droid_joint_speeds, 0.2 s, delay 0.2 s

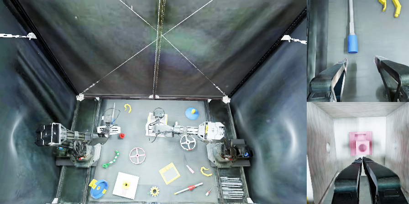R joints -12 28 -4 -22 65 94, 163 -18 64, 36 -3 -93, -9 -100 0, 0. L joints 13 -14 65 -117 -48 54, 183 302 61, 67 -2 -74, -1 -100 3, 45. Camera -230 48 1236, 46 -3 -89, 0 -100 3

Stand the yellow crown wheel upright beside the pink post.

[0.02, -0.10, -0.11, 0.03, 0.19, -0.06, 1.00, 0.00, 0.00, 0.00, 0.00, 0.00, 0.00, 0.27]
